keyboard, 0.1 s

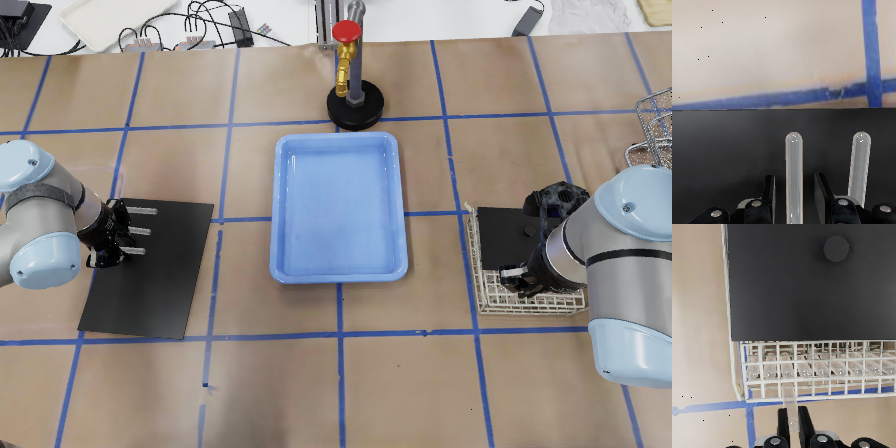R 278 670 182, 0 100 0, 100 0 -3, 10. L -441 787 305, 0 100 0, 9 0 100, 31. Camera 806, -3 91 41, 100 3 0

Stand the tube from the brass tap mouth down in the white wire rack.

R> f6 x10 L> x1
